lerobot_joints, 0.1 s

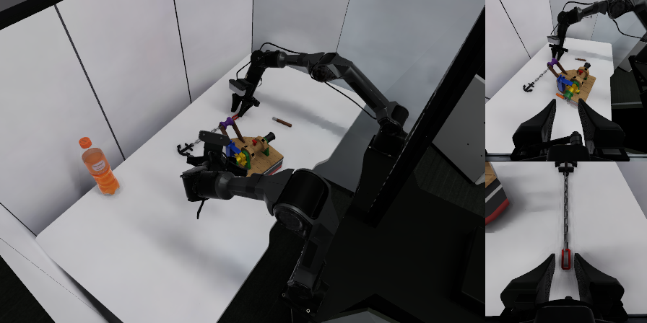R joints 3 151 -128 35 67 -88, 536 -170 30, 11 56 -82, 98 -21 -1, 31. L joints 6 91 -58 -64 63 111, 341 165 210, 26 -77 -58, -95 -32 -1, 39. Camera -38 620 937, 36 -51 -78, -82 -57 0
{"right_j1.pos": 2.6, "right_j2.pos": 150.6, "right_j3.pos": -127.9, "right_j4.pos": 34.6, "right_j5.pos": 66.9, "right_j6.pos": -87.9, "right_grip.pos": 32, "left_j1.pos": 5.5, "left_j2.pos": 91.2, "left_j3.pos": -57.7, "left_j4.pos": -63.5, "left_j5.pos": 62.9, "left_j6.pos": 110.8, "left_grip.pos": 39}

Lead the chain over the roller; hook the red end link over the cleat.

{"right_j1.pos": 3.6, "right_j2.pos": 151.2, "right_j3.pos": -126.8, "right_j4.pos": 35.0, "right_j5.pos": 63.7, "right_j6.pos": -87.5, "right_grip.pos": 31, "left_j1.pos": 5.5, "left_j2.pos": 91.2, "left_j3.pos": -57.7, "left_j4.pos": -63.5, "left_j5.pos": 62.9, "left_j6.pos": 110.8, "left_grip.pos": 40}
